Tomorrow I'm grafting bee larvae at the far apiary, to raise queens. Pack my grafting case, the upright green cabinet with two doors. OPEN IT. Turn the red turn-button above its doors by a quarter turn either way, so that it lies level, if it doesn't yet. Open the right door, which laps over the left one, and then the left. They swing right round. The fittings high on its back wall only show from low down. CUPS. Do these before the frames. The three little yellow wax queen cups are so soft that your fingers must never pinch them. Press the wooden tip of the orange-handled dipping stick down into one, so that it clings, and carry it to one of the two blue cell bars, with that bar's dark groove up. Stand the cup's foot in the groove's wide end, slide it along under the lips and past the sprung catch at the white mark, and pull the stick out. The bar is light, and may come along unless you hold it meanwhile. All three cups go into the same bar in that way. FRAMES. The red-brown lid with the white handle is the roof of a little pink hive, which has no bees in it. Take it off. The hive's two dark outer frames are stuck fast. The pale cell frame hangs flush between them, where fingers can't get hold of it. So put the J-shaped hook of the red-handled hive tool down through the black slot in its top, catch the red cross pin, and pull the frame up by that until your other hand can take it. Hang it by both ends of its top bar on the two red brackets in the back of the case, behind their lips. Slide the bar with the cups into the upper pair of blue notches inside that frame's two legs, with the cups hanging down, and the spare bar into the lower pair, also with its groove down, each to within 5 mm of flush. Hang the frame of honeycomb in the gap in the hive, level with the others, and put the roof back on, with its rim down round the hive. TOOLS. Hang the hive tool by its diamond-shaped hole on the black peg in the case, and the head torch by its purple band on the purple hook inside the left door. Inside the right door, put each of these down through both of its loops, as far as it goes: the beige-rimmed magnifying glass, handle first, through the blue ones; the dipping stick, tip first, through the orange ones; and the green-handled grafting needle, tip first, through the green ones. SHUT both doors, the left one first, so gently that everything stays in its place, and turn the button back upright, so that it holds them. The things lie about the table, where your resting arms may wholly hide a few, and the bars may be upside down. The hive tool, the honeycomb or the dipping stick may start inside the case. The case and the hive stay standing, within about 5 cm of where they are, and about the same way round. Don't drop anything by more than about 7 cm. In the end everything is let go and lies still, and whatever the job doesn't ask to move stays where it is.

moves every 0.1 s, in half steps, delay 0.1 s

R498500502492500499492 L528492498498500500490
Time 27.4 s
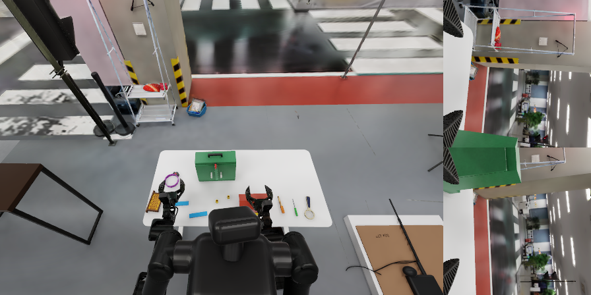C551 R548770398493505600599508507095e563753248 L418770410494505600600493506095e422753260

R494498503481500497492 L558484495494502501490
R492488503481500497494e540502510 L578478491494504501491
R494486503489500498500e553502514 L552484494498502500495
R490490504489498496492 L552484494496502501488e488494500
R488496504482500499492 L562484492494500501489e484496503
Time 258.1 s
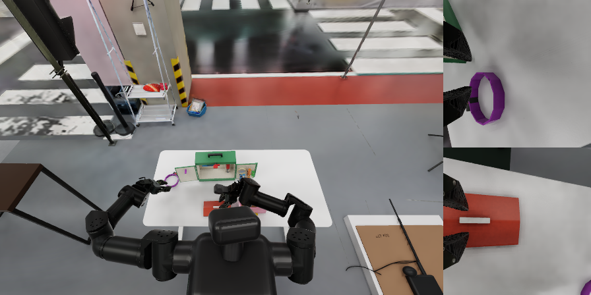C551 R490800373453588499497500600031e587735330 L407799409542577548424501565037e378704304

R487526496
R493516497
R495514495
R493514497
R493518497
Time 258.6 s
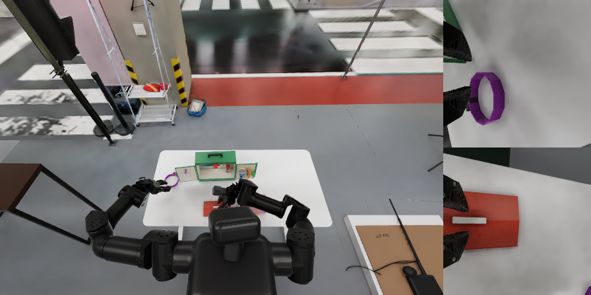C551 R488804372453588499497500600029e584737329 L407799409542577548424501565037e378704304

R493518497
R493518497
R493512497
R497508496500500500471
R500504498500500500471
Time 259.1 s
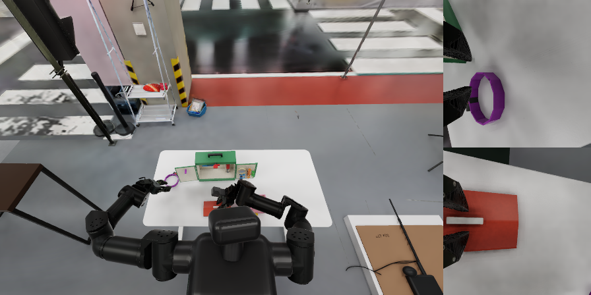C551 R487807372453588499497500600025e583738329 L407799409542577548424501565037e378704304

R502504498500500498480
R502504498500500498491
R500502498500500500491
R500502498500500500491
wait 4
R502456500
R504408499
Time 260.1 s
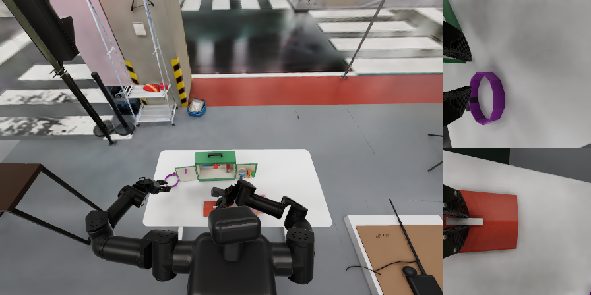C551 R487807372454589498497501600010e583737330 L407799409542577548424501565037e378704304

R516378510
R532378513
R561396512
R575406512
R579436512
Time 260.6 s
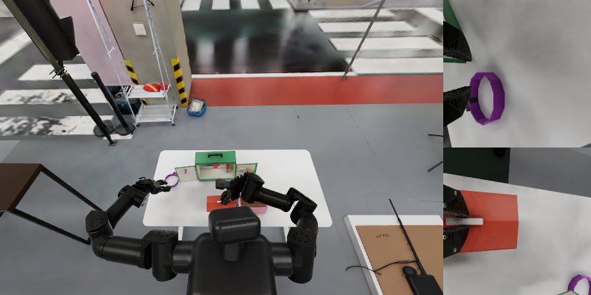C551 R496782371454589498497501600010e591729334 L407799409542577548424501565037e378704304

R569456511
R568468507
R546476509
R548486506
R559490503
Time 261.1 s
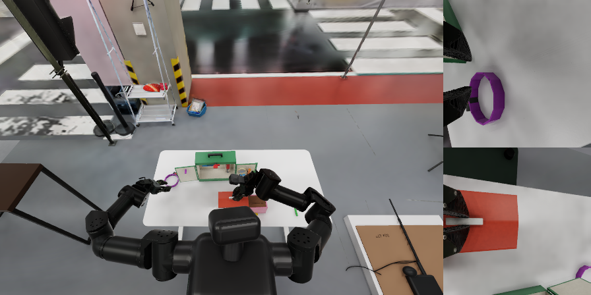C551 R513774373453588499497500600010e606722329 L407799409542577548424501565037e378704304

R576492508
R550490506
R549496504
R559498503
R578502506
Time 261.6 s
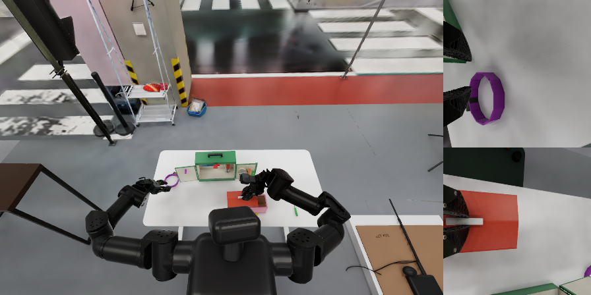C551 R527773373453588498497500600010e616718321 L407799409542577548424501565037e378704304

R550498506
R550504506
R559506505
R572510507
R545506505
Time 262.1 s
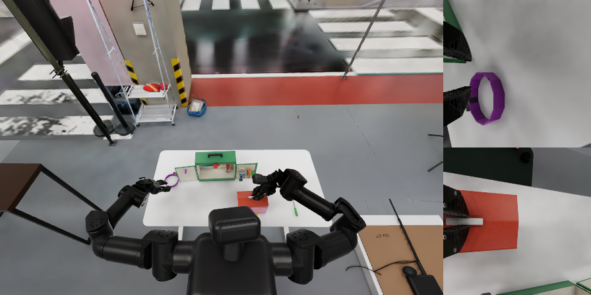C551 R543775374453588499497500600010e624713311 L407799409542577548424501565037e378704304

R537506504
R533506503
R535506504
R527502504
R523500504
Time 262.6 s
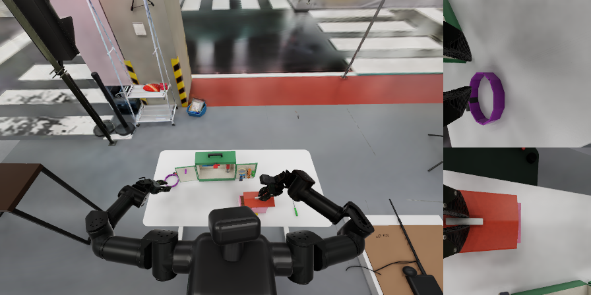C551 R551777374453588498497500600010e628709306 L407799409542577548424501565037e378704304

R517500505
R515500504
R515500504
R517500503
R515500504
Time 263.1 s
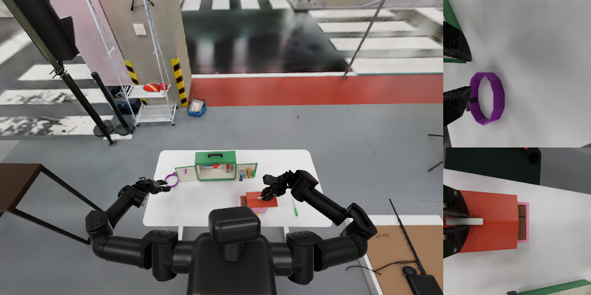C551 R555779374453588498497500600010e629708304 L407799409542577548424501565037e378704304

R509498505
R503496504
R501494504
R501494504
R501494504
R501494504
R500496502
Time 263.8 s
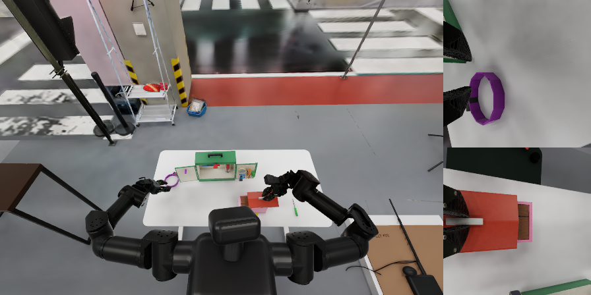C551 R557779375453588499497500600010e629708304 L407799409542577548424501565037e378704304

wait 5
R476502500
R455506499
R455506495
R467506495
R469506499500498498491
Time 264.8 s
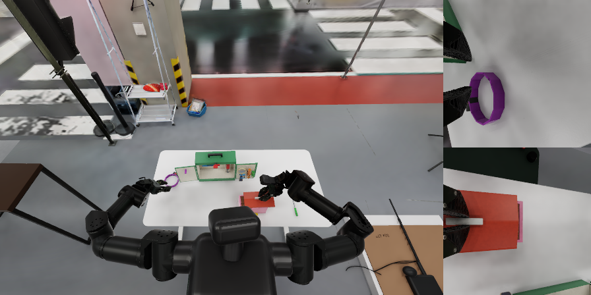C551 R551779375453588499498500600010e627710306 L407799409542577548424501565037e378704304

R467506497
R473504496
R481504497
R486502500
R490508500
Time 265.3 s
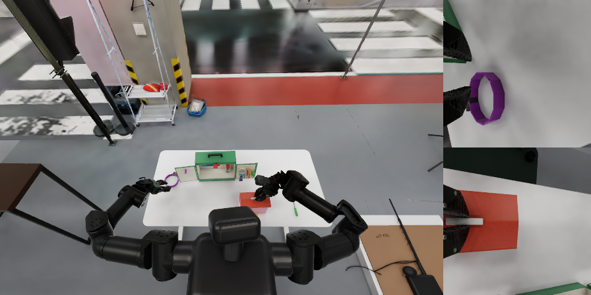C551 R545780374454589498497500600010e625713310 L407799409542577548424501565037e378704304

R490514500
R491518497
R493516497
R495510497
R496506499
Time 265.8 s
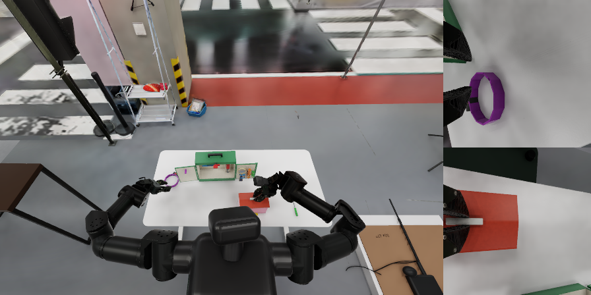C551 R544782375454589498497500600010e624714310 L407799409542577548424501565037e378704304

R498504498
R498504498
R498504498
R498504498
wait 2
R500504498
R498506498
R498508498
R498510498
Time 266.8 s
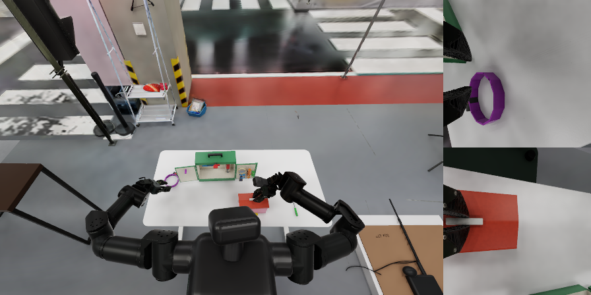C551 R543783374454589498496500600010e624715310 L407799409542577548424501565037e378704304

R500512498
R500512498
R500512500
R500512500
R500506500
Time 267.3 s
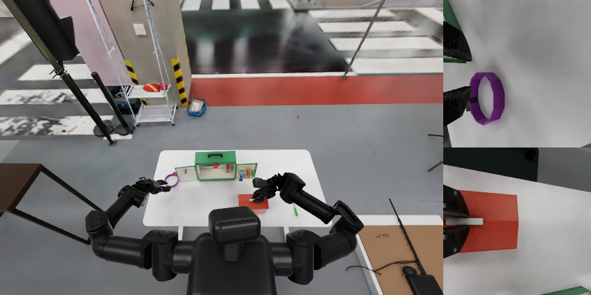C551 R543786374454589498496500600010e623716310 L407799409542577548424501565037e378704304

hold
R500500500
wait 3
R500500500500500500514
R500500500500500500511
R500500500500500500514
R500500500500500500508
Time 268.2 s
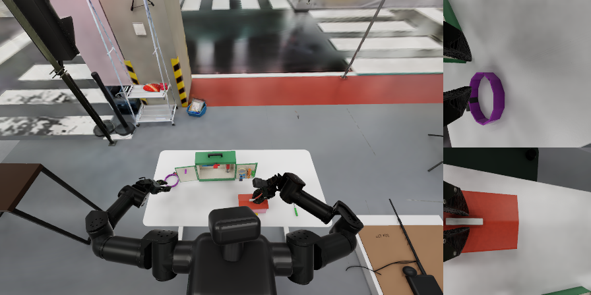C551 R543786374454589498496500600019e624716310 L407799409542577548424501565037e378704304

R510480500500500500505
R520462501
R539448504506494497500
R549446500507490495500
R554472495511480490500
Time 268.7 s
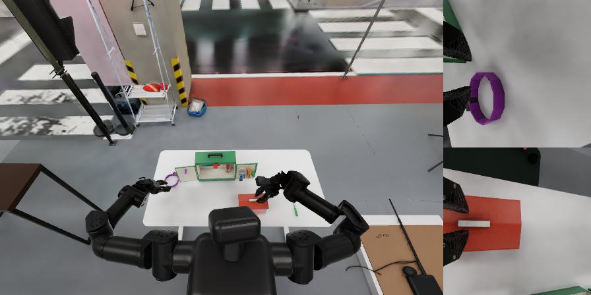C551 R548779374455589498493499600025e626711308 L407799409542577548424501565037e378704304

R553498489514472488500
R554516481514470486500
R556520481514470486500
R554520481512470486505
R556520481512470486505
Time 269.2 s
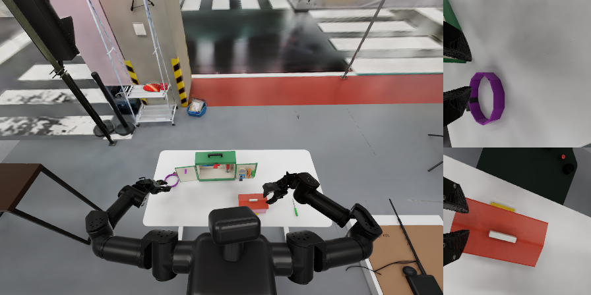C551 R561779371466594500467488594025e631704301 L407799409542577548424501565037e378704304

R554520481514470486505
R554520481514470486500
R553520479514470486500
R556520481514470486500
R554520481514470484500
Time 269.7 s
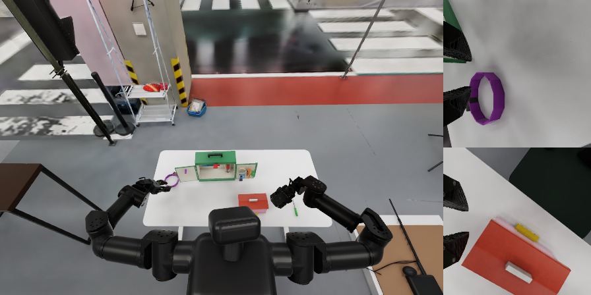C551 R574784367478597505440482578030e634697295 L407799409542577548424501565037e378704304

R554518481514470484500
R551518480512470486500
R554518481512470486500
R556518481514470486505
R553518479514470486505
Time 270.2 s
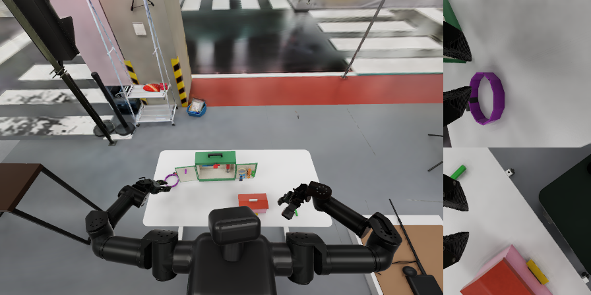C551 R588788364488598514419483556031e636691289 L407799409542577548424501565037e378704304

R553518477512468486505
R551518478512468486500
R553518479512470486500
R551518478512470486500
R547518478512472486500
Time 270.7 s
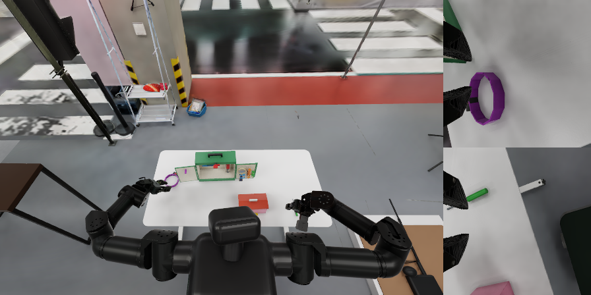C551 R601792360496597525405489528036e637684283 L407799409542577548424501565037e378704304

R537514480508476489500
R529512481507482491500
R518506489503490495500
R512506488502492498505
R515506493503490495505
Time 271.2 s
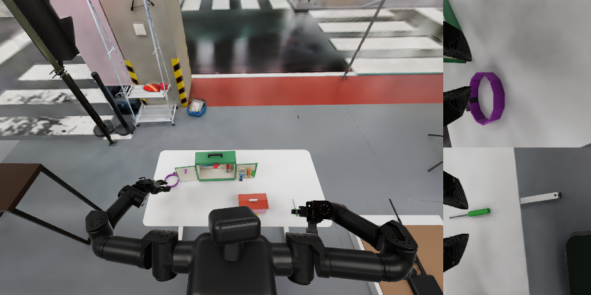C551 R609795358498595532401495510037e637679279 L407799409542577548424501565037e378704304

R518506489503492495500e498480498
R513506490503492495500e498480500
R515504492503490495500
R511504492504490497500
R515504493503494495500
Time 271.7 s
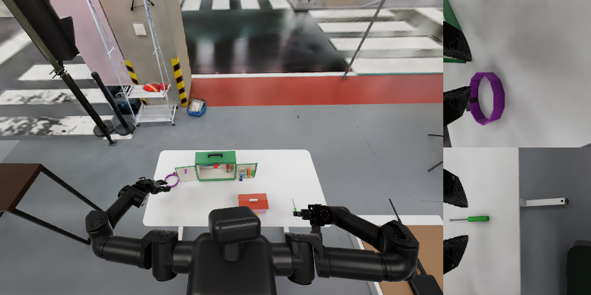C551 R612796357499593536400498502041e636676279 L407799409542577548424501565037e378704304

R507504493
R501500494
R501500496
hold
hold
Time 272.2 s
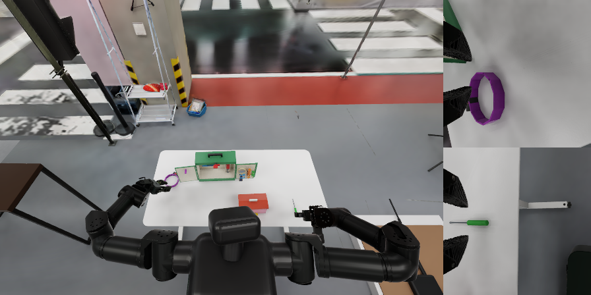C551 R614797356500593537400500500041e636675278 L407799409542577548424501565037e378705304

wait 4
R498526511500500500490 L512520514502498502486
R497546521500500500490 L525536526502498502486
R495548519498502500492 L530540523500500498489
R500538514498502500493 L519532519500498500492
R498530514500500500495 L513524518500498500495
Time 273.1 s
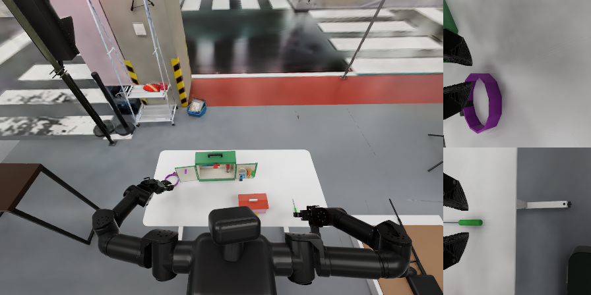C551 R614805359500593536400500500031e637682281 L411805413542576549424500565024e381709308

R498526514 L513520516
R498522511 L510516515
R499512506 L505508507
R501510504 L503508506
R501512504 L501510508
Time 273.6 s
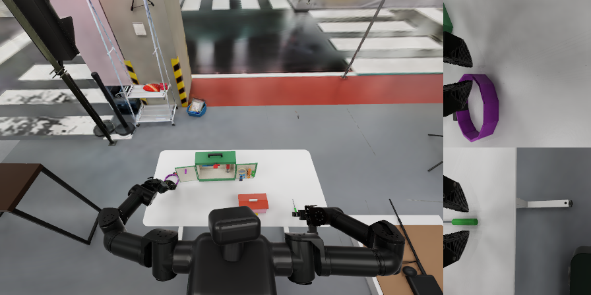C551 R614810361500593536400500500028e637688284 L413809416542576549423500564020e384713311

R499514504 L508510509
R497516505 L508508509
R497516505 L506510509
R496512503 L503506508
R498506500500500502473 L501502504500500500480
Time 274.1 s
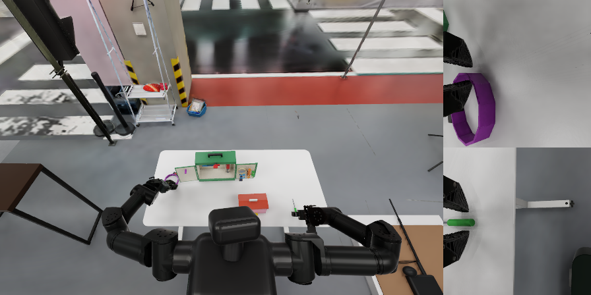C551 R614813362500593536400500500028e637690285 L415812418542576549423500564020e386716313

R498502500500500502473 L498498502500500500480
R500502500500500500481 L498498502500500500487
R500502498500500498491
R500502498500500500491
R498502498498500500491
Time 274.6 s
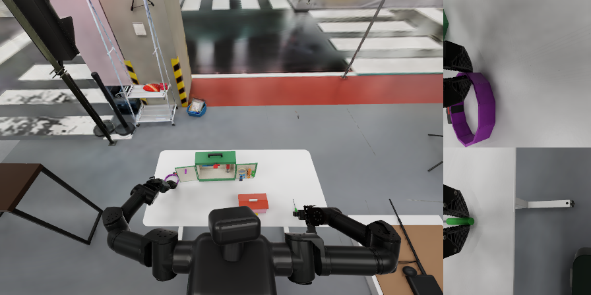C551 R614813363500593537400500500010e637691285 L415812418542576549423501564003e386716313

hold
hold
hold
hold
R498472500500502502491 L498464498500496498497
R494444503499504504490 L495428497499492494497
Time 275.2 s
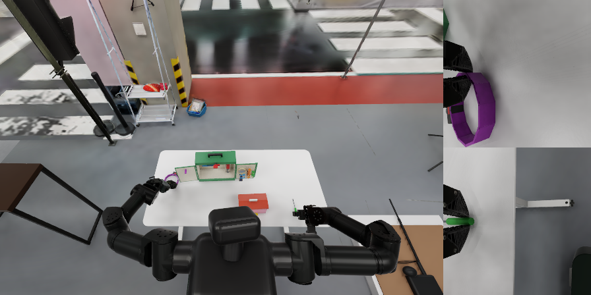C551 R613813362500593535400500501011e637690285 L415811417542577549423501564003e385715313

R491434518499510508490 L486424502502486486497
R484444527498514512490 L480446499498480478497
R482456525496516515490 L474468490496476476497
R484462529496518515490 L474472490496474476497
R480468529497518517490 L474476488496474474497
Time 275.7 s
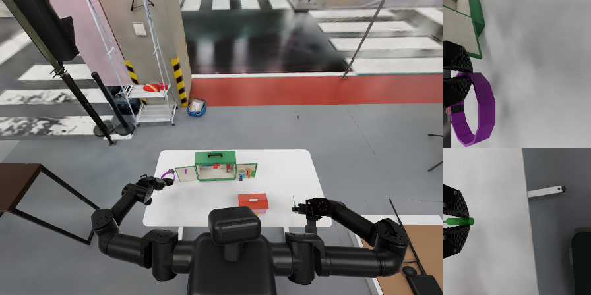C551 R609801364493595531401489512011e637686284 L412797417546570555415516550003e381708307

R477470532497520517490 L474476488496474474497
R478470530495522517490 L472478488496472474497
R477470530495520519490 L474478488496472474497
R477472530497520519490 L478480487494474475497
R477472530497520519490 L480480487494474475497
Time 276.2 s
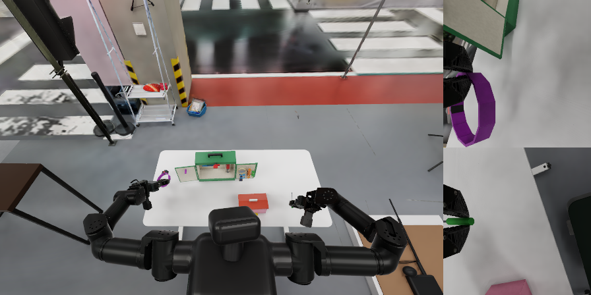C551 R603794369483595528409474531011e637688286 L406791415548560564413540527003e378704301

R476472528495520517490 L482478489496474474497
R478472530495520517491 L484482486496474474497
R476472528495520519491 L484484486494474475497
R478472528495522519490 L487486484494474475497
R477472530495522519491 L490486485496474474497
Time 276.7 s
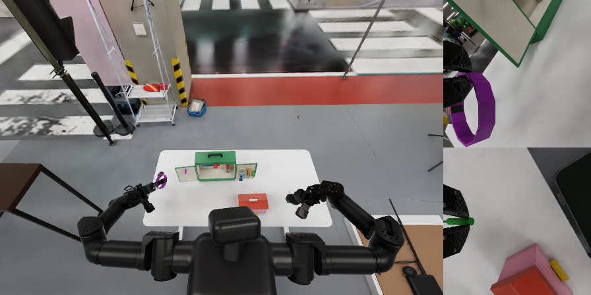C551 R596788375472592526422462549011e636690288 L402785413545551573422562505003e375700297

R476472528495520519490 L491488483494474473497
R476472528495520517491 L493490483494474473497
R478472528495520517491 L495488485494476475497
R474472527495520519491 L501490482494476475497
R478472526495522519491 L500488486494474475497
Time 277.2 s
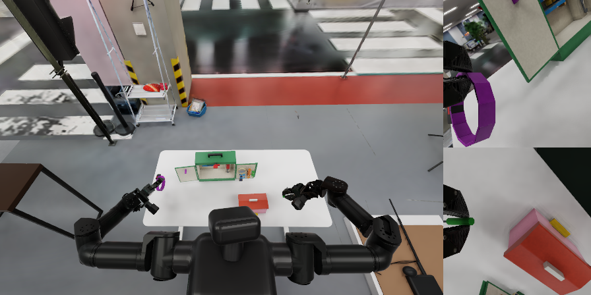C551 R589782380461588527440454565011e636692290 L400780411538543582441579485003e374694293

R476472526495522519491 L503492483494474473497
R474472527493520519491 L504490485494474473497
R472474525493518519491 L505490483494476473497
R476472526495520517491 L508488485496476472497
R476472524495520517491 L508492485496474474497
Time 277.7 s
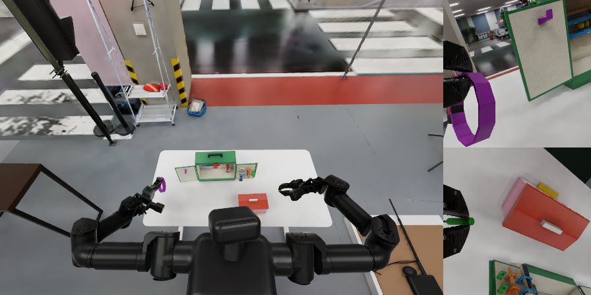C551 R583776386451582529463450578011e636694291 L400776409527539588469590470003e373689291

R474470525495520519491 L510492486494474475497
R474472525495520519491 L512492486494476473497
R472472525495520519491 L512486488496476472497
R472472525495520519491 L512488488496474472497
R472470525493520519491 L516488489496474472497
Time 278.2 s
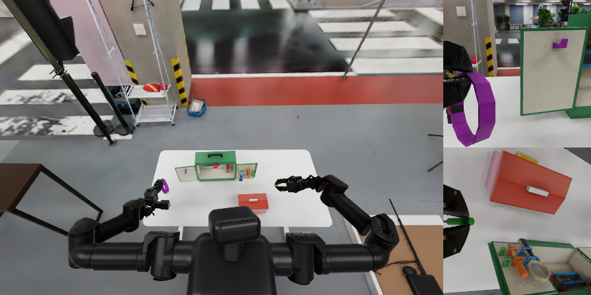C551 R576770392444575535487451586011e636694291 L401774406515538591500592462003e373686290

R471470523493520519491 L518488489496476472497
R472470525495520519491 L518488489498476472497
R473470523495520519491 L516488489498474474497
R471470523495518519491 L520490489496474472497
R472470525495518519491 L529490489496476472497
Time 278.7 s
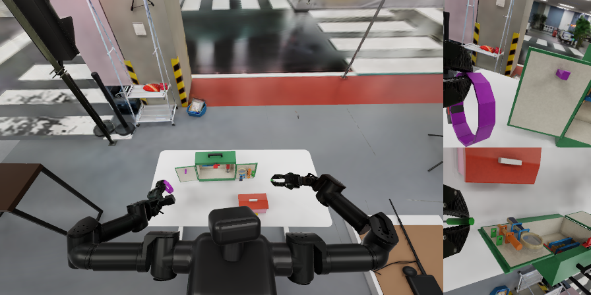C551 R570764397438567541512457589010e635695292 L404772403501539592533587463003e373686290

R472470525495520519491 L527490492496476472497
R473470523495520519491 L529490493498476472497
R471470523495520519491 L529490493498476472497
R471470523495520519491 L533492493498476472497
R471468523495518519491 L535492492498474472497
